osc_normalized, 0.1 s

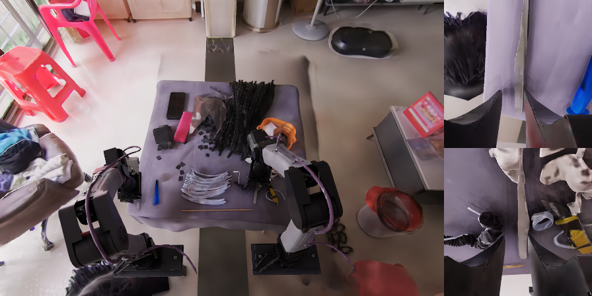R 247 -147 19, 4 1 -100, -27 -96 -2, 26. L 207 314 15, 17 6 -98, 13 -99 -4, 24. Camera -86 -23 886, 51 1 -86, -1 -100 -1

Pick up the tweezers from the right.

[0.004, 0.000, 0.001, -0.002, -0.005, 0.001, 0.43, 0.000, 0.000, 0.000, 0.000, 0.000, 0.000, 0.40]
